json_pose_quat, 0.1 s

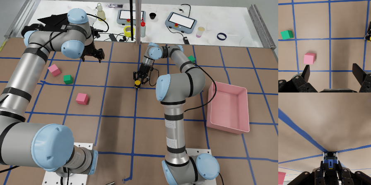R 556 -11 31, -66 33 -67, -45 -89 0, 31. L 510 247 356, 8 6 -99, 0 -100 -6, 88. Camera -81 -37 1095, 48 1 -88, 4 -100 1
{"right": {"position": [0.556, -0.011, 0.031], "rotation": [0.094, -0.889, 0.210, 0.395], "gripper": 0.031}, "left": {"position": [0.510, 0.247, 0.356], "rotation": [0.028, -0.999, 0.001, -0.042], "gripper": 0.088}}

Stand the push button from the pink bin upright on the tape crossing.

{"right": {"position": [0.555, -0.011, 0.031], "rotation": [0.093, -0.889, 0.210, 0.395], "gripper": 0.007}}
